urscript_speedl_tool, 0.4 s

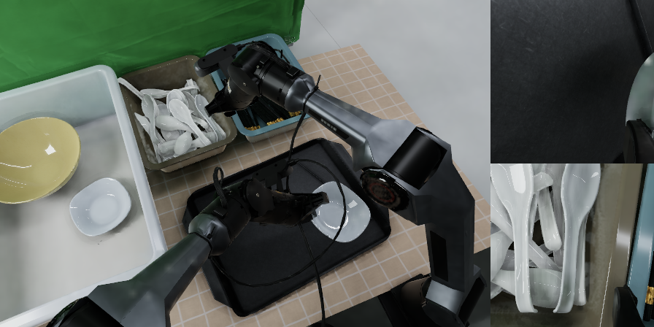R -29 537 431, -19 90 39, 84 -5 54, 28. L 131 598 201, 63 76 18, 76 -65 10, 6. Camera 676, 0 89 47, 100 0 0

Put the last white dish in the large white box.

speedl(in_tool([-0.017, 0.020, -0.008, 0.00, -0.04, -0.02]), a=5) # right
rq_move(183) # right
speedl(in_tool([0.003, 0.019, -0.021, 0.00, 0.01, 0.01]), a=5) # left
rq_move(255) # left
